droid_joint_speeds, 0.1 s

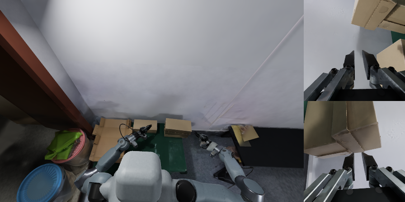R joints -143 3 70 80 -23 47 36, 468 -454 155, 76 62 -20, 28 -4 96, 15. L joints 55 -53 3 -111 41 -7 10, 503 -32 185, 66 -75 -5, -21 -13 -97, 14. Camera -42 -33 1224, 63 0 -77, 3 -100 2

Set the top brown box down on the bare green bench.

[-0.45, -0.74, -0.35, -0.62, -0.49, -0.35, 1.62, 0.85, -0.34, -0.27, 0.32, 0.35, 0.64, -0.20, -0.18, 0.86]
